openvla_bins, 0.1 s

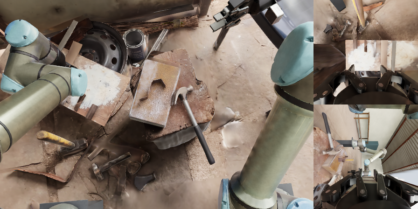R 171 -235 726, -86 50 -10, -4 -26 -97, 42. L -335 -126 978, 9 20 98, -89 -42 17, 88. Camera 911, -3 -26 -97

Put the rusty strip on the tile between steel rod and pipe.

done
